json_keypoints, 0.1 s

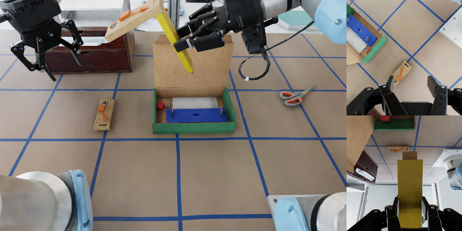R 357 5 331, 1 88 -47, -100 -1 -4, 44. L 350 280 250, -8 -23 -97, -68 72 -12, 70. Camera -78 32 577, 65 -3 -76, -2 -100 2
{"right": {"points": [355.6, -100.6, 387.1, 388.7, 5.7, 332.0, 324.6, 4.9, 329.4]}, "left": {"points": [359.7, 308.1, 366.2, 319.3, 312.6, 244.7, 380.1, 247.7, 255.1]}}

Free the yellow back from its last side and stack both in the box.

{"right": {"points": [355.5, -100.5, 387.0, 368.7, 5.5, 331.0, 344.4, 5.2, 330.1]}, "left": {"points": [355.7, 300.3, 467.2, 308.6, 275.5, 350.6, 390.5, 238.5, 360.4]}}
